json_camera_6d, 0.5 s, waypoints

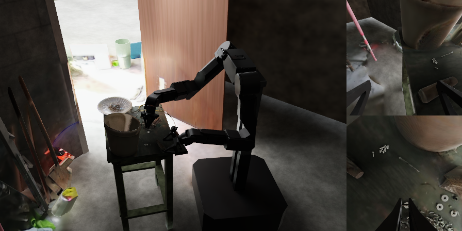R -164 72 1937, -21 96 17, -91 -26 34, 10. L -45 172 1762, -92 35 16, -8 -58 81, 99. Camera 1211, 0 -83 -56
{"right": {"position": [-0.164, 0.072, 1.937], "rotation": [-0.367, 0.080, -0.927, -0.906, -0.256, 0.337], "gripper": 0.010}, "left": {"position": [-0.045, 0.172, 1.762], "rotation": [-0.374, -0.735, -0.566, -0.078, -0.583, 0.809], "gripper": 0.099}}

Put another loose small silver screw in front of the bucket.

{"right": {"position": [-0.143, 0.150, 1.878], "rotation": [-0.234, 0.124, -0.964, -0.965, -0.153, 0.215], "gripper": 0.005}, "left": {"position": [-0.045, 0.172, 1.762], "rotation": [-0.374, -0.735, -0.566, -0.079, -0.583, 0.809], "gripper": 0.099}}
